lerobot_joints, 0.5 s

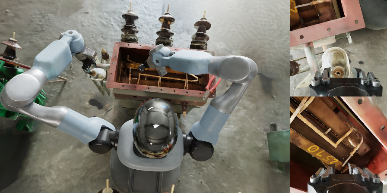R joints -108 -74 78 103 -29 28 -10, 464 89 690, 21 43 -88, -67 72 19, 32. L joints 84 41 -41 -96 -38 -5 68, 418 378 696, -3 -7 -100, -95 30 1, 53. Camera -42 33 1701, 30 1 -95, 7 -100 2
{"right_j1.pos": -107.7, "right_j2.pos": -74.2, "right_j3.pos": 77.7, "right_j4.pos": 103.4, "right_j5.pos": -29.2, "right_j6.pos": 27.6, "right_j7.pos": -9.7, "right_grip.pos": 31, "left_j1.pos": 84.0, "left_j2.pos": 41.0, "left_j3.pos": -41.4, "left_j4.pos": -96.4, "left_j5.pos": -38.5, "left_j6.pos": -4.7, "left_j7.pos": 68.0, "left_grip.pos": 52}

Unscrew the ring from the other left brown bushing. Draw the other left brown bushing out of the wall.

{"right_j1.pos": -108.5, "right_j2.pos": -75.4, "right_j3.pos": 78.6, "right_j4.pos": 103.3, "right_j5.pos": -19.8, "right_j6.pos": 28.1, "right_j7.pos": -17.5, "right_grip.pos": 31, "left_j1.pos": 81.5, "left_j2.pos": 43.9, "left_j3.pos": -41.7, "left_j4.pos": -101.5, "left_j5.pos": -38.0, "left_j6.pos": -6.4, "left_j7.pos": 67.7, "left_grip.pos": 52}
